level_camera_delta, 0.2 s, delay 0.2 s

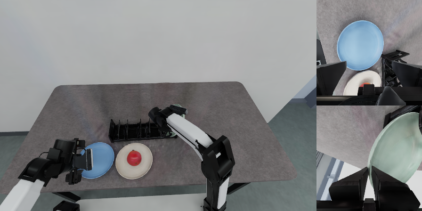R 130 671 442, 55 71 45, -76 20 62, 7. L -327 666 262, -1 88 48, 0 -48 88, 92. Camera 834, 1 75 66, 100 -1 0

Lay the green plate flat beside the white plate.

R516441486501500500493 L500500500500500500501
